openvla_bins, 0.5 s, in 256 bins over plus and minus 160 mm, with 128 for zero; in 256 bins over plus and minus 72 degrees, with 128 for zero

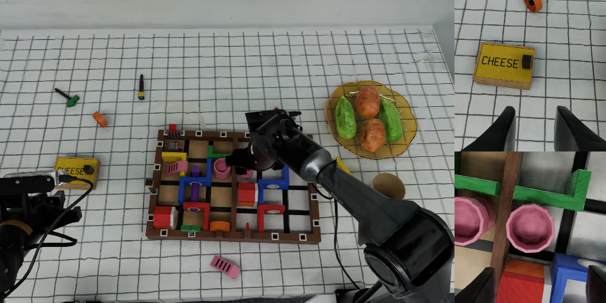R 61 29 803, -9 25 96, 98 -12 12, 54. L -322 86 649, -6 -30 95, 100 -6 5, 23. Camera 866, 2 -42 -91

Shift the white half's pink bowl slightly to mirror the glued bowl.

126 137 146 128 127 126 138 128 128 128 128 128 128 57
